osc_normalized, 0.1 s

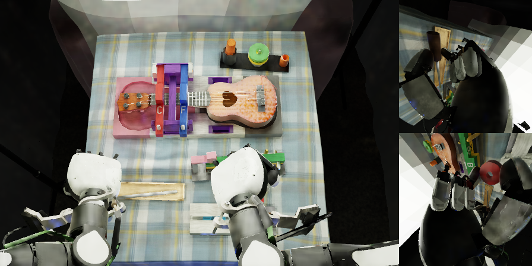R 307 -86 108, -6 1 -100, -97 -24 6, 41, tips 41 108 71, 45 45 84, 26 79 3, 39 82 -12, 57 74 -22. L 317 218 31, -8 -2 -100, 99 8 -8, 16, tips 24 -93 79, 24 -53 84, 19 -76 14, 35 -76 4, 52 -75 -7. Camera 151 -9 869, 34 3 -94, 1 -100 -3

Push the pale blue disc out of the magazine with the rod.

[0.062, 0.070, 0.072, 0.011, 0.010, 0.014, 1.00, 0.000, 0.000, 0.000, 0.000, 0.000, 0.000, 0.000, 0.000, 0.000, 0.000, 0.000, 0.000, 0.000, 0.000, 0.000, -0.035, 0.003, 0.001, 0.002, 0.037, -0.016, 1.00, 0.000, 0.000, 0.000, 0.000, 0.000, 0.000, 0.000, 0.000, 0.000, 0.000, 0.000, 0.000, 0.000, 0.000, 0.000]
